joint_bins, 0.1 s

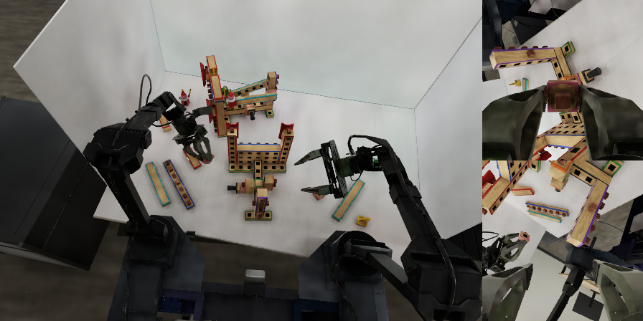R joints -3 -33 53 56 79 39, 175 -118 285, 1 80 -60, -86 -30 -42, 67. L joints 0 8 25 -35 91 40, 255 168 211, -45 -56 -69, 31 63 -71, 31. Camera -197 31 996, 50 3 -87, 7 -100 1

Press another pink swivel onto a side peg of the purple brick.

129 128 129 131 128 130 255 127 126 131 124 129 128 0
